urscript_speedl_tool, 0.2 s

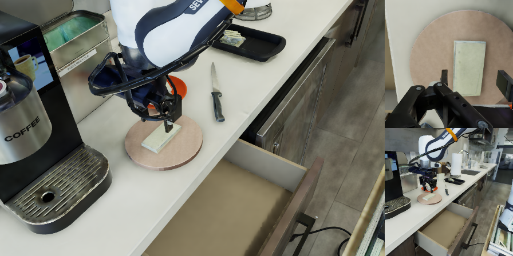R -105 522 579, 1 100 0, -82 1 57, 66. Camera 790, -3 68 73, 100 5 0

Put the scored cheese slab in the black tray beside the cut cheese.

speedl(in_tool([-0.002, 0.003, 0.011, 0.00, 0.00, 0.00]), a=5)
rq_move(64)
